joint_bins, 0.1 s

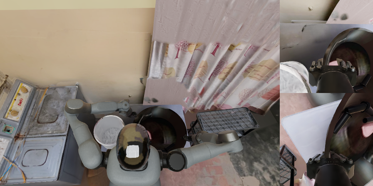R joints -145 -19 40 89 -52 9 16, 317 -439 77, 30 36 -89, 26 86 43, 13. L joints -24 -53 86 -102 -157 14 -46, 457 28 230, 19 -25 -95, -5 -97 25, 52. Camera -176 -17 1560, 56 0 -83, 2 -100 2

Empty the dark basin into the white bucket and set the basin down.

128 128 128 128 128 128 128 0 128 123 136 140 133 141 147 133
